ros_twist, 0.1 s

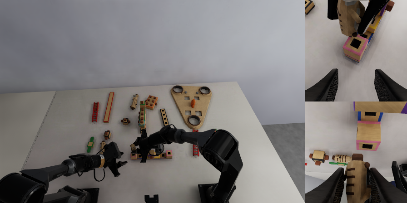R 217 69 96, 5 72 -69, -100 1 -6, 32. L 178 132 72, 30 -58 -76, -90 -44 -1, 46. Camera -96 -35 887, 62 0 -79, -3 -100 -3

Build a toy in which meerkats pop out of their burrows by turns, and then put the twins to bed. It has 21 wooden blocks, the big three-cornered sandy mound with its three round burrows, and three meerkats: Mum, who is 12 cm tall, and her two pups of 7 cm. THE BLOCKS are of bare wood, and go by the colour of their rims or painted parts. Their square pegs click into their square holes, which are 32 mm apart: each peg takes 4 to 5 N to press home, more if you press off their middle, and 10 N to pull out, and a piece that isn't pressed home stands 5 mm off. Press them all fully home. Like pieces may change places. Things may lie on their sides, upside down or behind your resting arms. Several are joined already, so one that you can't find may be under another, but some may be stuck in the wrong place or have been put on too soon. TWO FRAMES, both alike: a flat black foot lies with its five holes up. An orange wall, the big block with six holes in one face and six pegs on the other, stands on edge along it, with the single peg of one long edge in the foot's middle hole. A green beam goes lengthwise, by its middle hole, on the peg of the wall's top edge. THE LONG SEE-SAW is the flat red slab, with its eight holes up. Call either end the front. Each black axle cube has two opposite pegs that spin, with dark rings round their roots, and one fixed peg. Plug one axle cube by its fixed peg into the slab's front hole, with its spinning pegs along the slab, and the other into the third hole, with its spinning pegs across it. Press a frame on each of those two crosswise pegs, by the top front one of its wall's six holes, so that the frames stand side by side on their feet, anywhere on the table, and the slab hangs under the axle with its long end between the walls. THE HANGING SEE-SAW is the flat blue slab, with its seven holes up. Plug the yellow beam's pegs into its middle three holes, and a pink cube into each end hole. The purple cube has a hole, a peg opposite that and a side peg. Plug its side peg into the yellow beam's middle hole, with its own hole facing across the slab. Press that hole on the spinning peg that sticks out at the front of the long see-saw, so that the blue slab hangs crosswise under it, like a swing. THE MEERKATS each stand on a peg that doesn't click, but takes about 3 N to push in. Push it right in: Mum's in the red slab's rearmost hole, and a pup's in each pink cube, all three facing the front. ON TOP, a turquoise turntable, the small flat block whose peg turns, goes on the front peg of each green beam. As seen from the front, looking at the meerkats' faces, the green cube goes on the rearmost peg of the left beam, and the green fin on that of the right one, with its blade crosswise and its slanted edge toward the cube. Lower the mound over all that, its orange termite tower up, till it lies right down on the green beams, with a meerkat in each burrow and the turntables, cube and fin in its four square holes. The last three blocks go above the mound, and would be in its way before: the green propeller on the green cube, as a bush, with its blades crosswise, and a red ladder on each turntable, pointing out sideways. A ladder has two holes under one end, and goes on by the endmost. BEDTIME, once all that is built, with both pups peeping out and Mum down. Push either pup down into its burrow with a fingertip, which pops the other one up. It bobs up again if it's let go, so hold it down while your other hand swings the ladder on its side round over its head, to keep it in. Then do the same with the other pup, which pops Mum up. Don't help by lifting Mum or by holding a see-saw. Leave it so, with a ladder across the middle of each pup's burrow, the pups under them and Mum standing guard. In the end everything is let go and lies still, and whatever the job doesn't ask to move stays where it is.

right_twist: {linear: {x: -0.014, y: 0.002, z: -0.012}, angular: {x: 0.08, y: 0.03, z: 0.00}}
right_gripper: {position: 0.000}
left_twist: {linear: {x: 0.000, y: 0.003, z: 0.005}, angular: {x: -0.02, y: -0.02, z: 0.01}}
left_gripper: {position: 0.045}
